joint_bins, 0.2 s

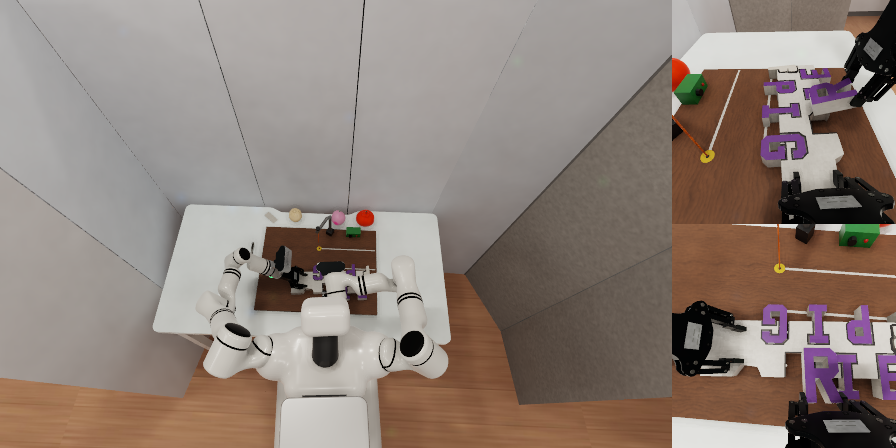R joints 73 109 -151 -94 48 83 98, 279 -14 92, 24 2 -97, 7 -100 -1, 42. L joints -33 -103 97 44 -82 -72 98, 347 111 57, 3 -65 -76, -100 -4 -1, 44. Camera -140 -18 1452, 48 0 -88, 3 -100 1

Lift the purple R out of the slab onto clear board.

115 113 120 109 118 127 133 123 128 128 128 128 128 128 128 181
